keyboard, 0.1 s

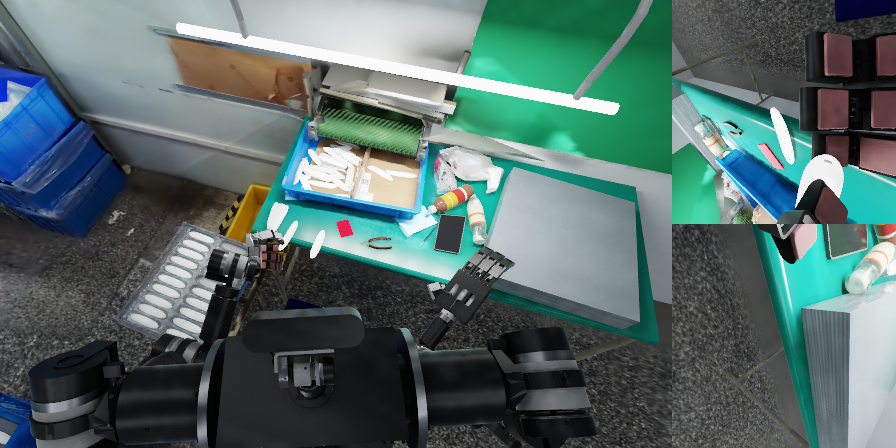R 423 1151 458, -4 36 93, 100 -1 5, 117, tips -37 84 167, 70 211 227, 66 239 202, 66 258 170. L -190 1214 641, 28 4 96, -18 -98 9, 0, tips -13 -101 155, -30 -115 135, -29 -111 92, -28 -130 68. Camera 1259, 0 86 52, 100 0 0

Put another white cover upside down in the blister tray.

L> a15 r8 s6 i2 q5 l8
